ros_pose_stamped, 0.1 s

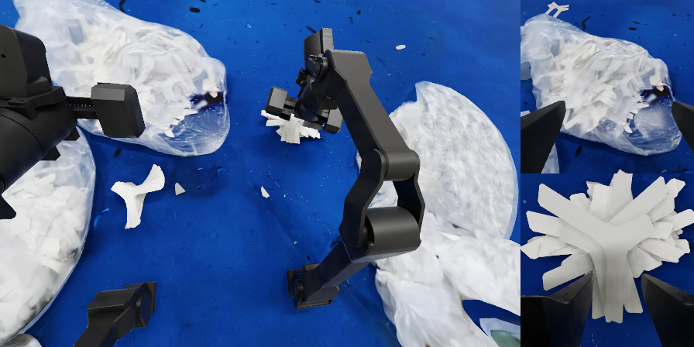R 426 -196 92, 13 -6 -99, -30 -95 2, 40. L 356 199 298, 78 0 -62, 0 -100 -1, 86. Camera 163 2 605, 22 -17 -96, -4 -99 16
right_pose: {position: {x: 0.4265, y: -0.1964, z: 0.0923}, orientation: {x: 0.986, y: -0.151, z: 0.069, w: 0.022}}
right_gripper: {position: 0.0402}
left_pose: {position: {x: 0.3559, y: 0.1987, z: 0.2985}, orientation: {x: -0.901, y: 0.002, z: -0.434, w: 0.003}}
left_gripper: {position: 0.0860}

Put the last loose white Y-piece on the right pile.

right_pose: {position: {x: 0.4088, y: -0.1961, z: 0.1312}, orientation: {x: 0.986, y: -0.152, z: 0.072, w: 0.022}}
right_gripper: {position: 0.0401}
left_pose: {position: {x: 0.3558, y: 0.1989, z: 0.2982}, orientation: {x: -0.901, y: 0.001, z: -0.434, w: 0.003}}
